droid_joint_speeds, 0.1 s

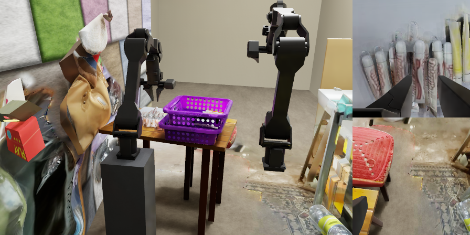R joints -1 71 73 -45 -1 -1, 353 -234 269, 74 0 -67, 0 -100 0, 86. L joints 2 123 103 -63 2 5, 447 244 70, 14 -2 -99, -5 -100 2, 19. Camera -917 -84 456, 93 16 -32, 17 -99 0

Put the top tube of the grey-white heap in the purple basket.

[0.00, 0.00, 0.00, 0.00, 0.00, 0.00, 0.00, -0.01, -0.02, -0.02, 0.03, 0.00, -0.01, 0.77]
